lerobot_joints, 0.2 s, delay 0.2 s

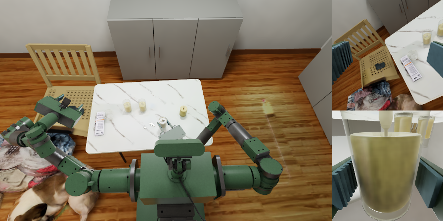R joints -22 107 -43 -100 -27 104 -61, 417 48 72, 86 50 5, -50 87 0, 52. L joints -20 34 -59 -134 -99 123 -39, 337 464 440, 81 -2 -59, -33 -84 -43, 86. Camera -178 49 1212, 51 -2 -86, -3 -100 1
{"right_j1.pos": -22.1, "right_j2.pos": 106.8, "right_j3.pos": -43.4, "right_j4.pos": -100.4, "right_j5.pos": -27.1, "right_j6.pos": 103.5, "right_j7.pos": -61.3, "right_grip.pos": 61, "left_j1.pos": -20.3, "left_j2.pos": 34.0, "left_j3.pos": -59.4, "left_j4.pos": -134.4, "left_j5.pos": -98.9, "left_j6.pos": 123.3, "left_j7.pos": -39.0, "left_grip.pos": 100}

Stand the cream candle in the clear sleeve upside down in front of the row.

{"right_j1.pos": -23.7, "right_j2.pos": 105.7, "right_j3.pos": -42.4, "right_j4.pos": -99.9, "right_j5.pos": -28.8, "right_j6.pos": 102.6, "right_j7.pos": -62.1, "right_grip.pos": 45, "left_j1.pos": -20.3, "left_j2.pos": 34.0, "left_j3.pos": -59.4, "left_j4.pos": -134.4, "left_j5.pos": -98.9, "left_j6.pos": 123.3, "left_j7.pos": -39.0, "left_grip.pos": 100}
